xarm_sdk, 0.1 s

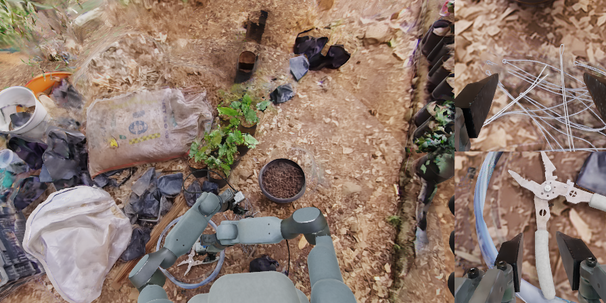R 267 157 88, -19 42 -89, 98 8 -17, 32. L 501 -59 149, 21 -56 -80, -90 -42 5, 75. Camera 62 34 1529, 48 -2 -88, -7 -100 -2
right.set_servo_cartesian([266.8, 157.1, 87.9, -169.2, -25.4, 89.8])
right.set_gripper_position(265)
left.set_servo_cartesian([501.4, -58.6, 148.8, 176.2, -36.3, -62.6])
left.set_gripper_position(632)

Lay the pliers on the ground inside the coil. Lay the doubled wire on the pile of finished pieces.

right.set_servo_cartesian([270.9, 154.3, 114.0, -169.5, -25.8, 90.1])
right.set_gripper_position(274)
left.set_servo_cartesian([501.6, -58.8, 149.1, 176.2, -36.4, -62.7])
left.set_gripper_position(637)
